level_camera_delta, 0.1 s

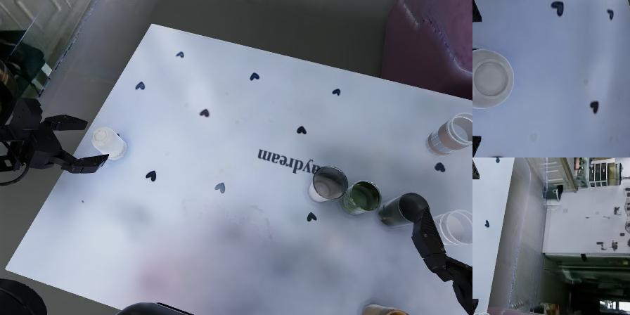R 364 497 95, -3 27 96, 100 2 2, 108. L -345 700 286, 52 76 40, 60 0 -80, 106. Camera 776, 0 95 33, 100 0 0

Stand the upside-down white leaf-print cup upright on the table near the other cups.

L506508504500500499479
